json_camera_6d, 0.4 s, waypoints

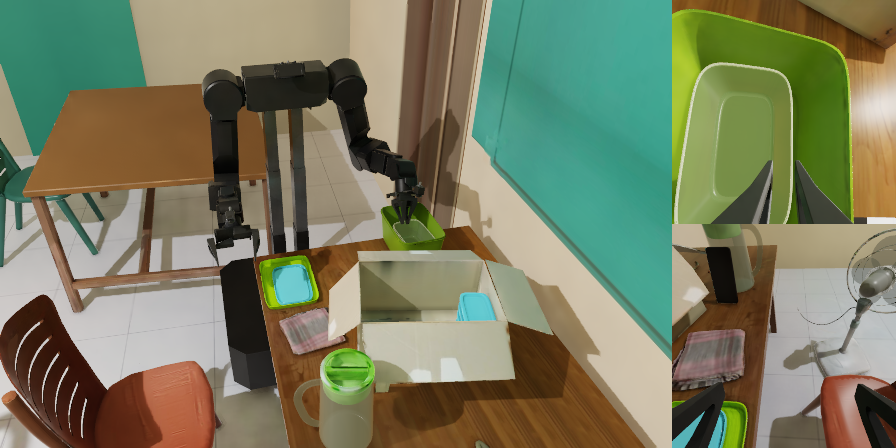R -279 100 1505, 21 83 -51, -97 14 -18, 99. L 227 -11 1767, 3 100 -6, -91 0 -42, 16. Camera 1105, 0 -83 -57
{"right": {"position": [-0.279, 0.100, 1.505], "rotation": [0.080, -0.540, -0.838, -0.974, 0.137, -0.181], "gripper": 0.099}, "left": {"position": [0.227, -0.011, 1.767], "rotation": [0.415, -0.068, -0.907, -0.909, -0.003, -0.416], "gripper": 0.016}}

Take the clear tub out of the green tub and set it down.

{"right": {"position": [-0.278, 0.101, 1.507], "rotation": [0.080, -0.540, -0.838, -0.974, 0.137, -0.181], "gripper": 0.099}, "left": {"position": [0.220, 0.052, 1.764], "rotation": [0.401, 0.091, -0.912, -0.915, -0.015, -0.404], "gripper": 0.016}}
